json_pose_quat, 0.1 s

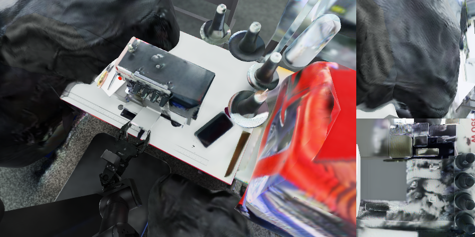R 327 -132 54, 100 -1 -5, -1 -100 -1, 77. L 363 334 307, 80 -20 -57, -26 -97 -2, 107. Camera 220 -345 783, 26 13 -96, 44 -90 0
{"right": {"position": [0.327, -0.132, 0.054], "rotation": [0.002, 0.723, -0.007, 0.691], "gripper": 0.077}, "left": {"position": [0.363, 0.334, 0.307], "rotation": [0.049, 0.878, -0.120, 0.460], "gripper": 0.107}}

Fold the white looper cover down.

{"right": {"position": [0.321, -0.131, 0.041], "rotation": [0.006, 0.727, -0.004, 0.686], "gripper": 0.062}}
